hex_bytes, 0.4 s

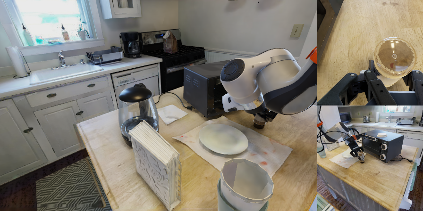R 406 372 539, 62 70 34, 48 0 -88, 43. Camera 422, -3 48 88, 100 6 0

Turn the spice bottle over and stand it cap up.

95684970F81158E874F7A
